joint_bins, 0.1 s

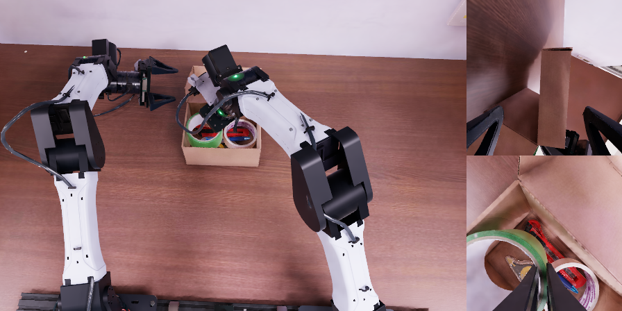R joints 31 130 110 -45 -6 -14, 451 55 102, 30 32 -90, 73 -68 0, 10. L joints 8 155 131 -49 71 -40, 560 182 85, 24 -92 -30, 45 -17 88, 80. Camera -4 -18 802, 45 3 -89, 5 -100 0

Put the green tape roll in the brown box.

128 128 130 126 128 128 0 128 128 128 128 128 128 218
